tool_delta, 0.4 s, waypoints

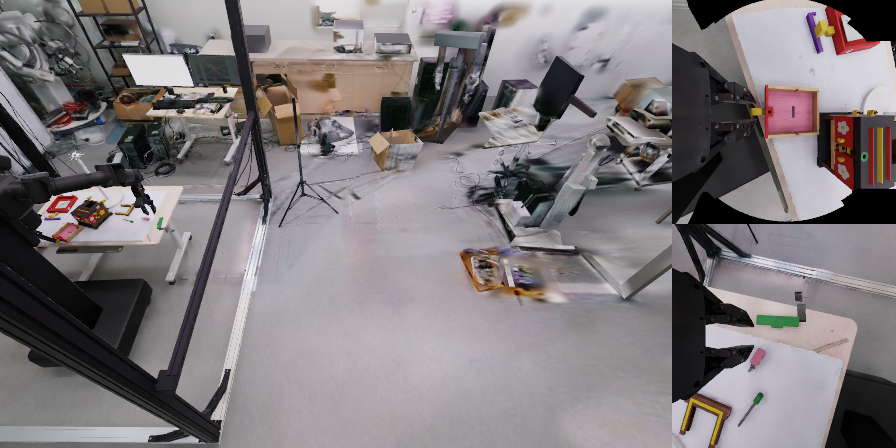R -1330 1664 1608, -1 100 -1, -96 -1 -27, 36. L -1884 1665 1358, 11 93 36, 96 0 -29, 32. Camera 1713, 0 74 67, 100 0 0

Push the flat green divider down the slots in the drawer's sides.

R511452535501500509501 L500500500500500500501
